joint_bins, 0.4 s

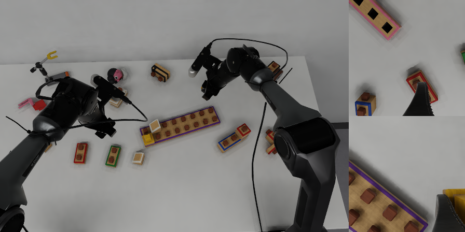R joints 14 122 -98 13 54 -47, 467 -135 86, 23 25 -94, 83 -56 5, 31. L joints -22 94 -76 9 68 12, 326 191 155, 17 8 -98, -62 -77 -17, 59. Camera 5 1 853, 43 -3 -90, -6 -100 1

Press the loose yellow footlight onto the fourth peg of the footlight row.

131 126 133 141 138 89 49 145 161 105 110 107 135 149
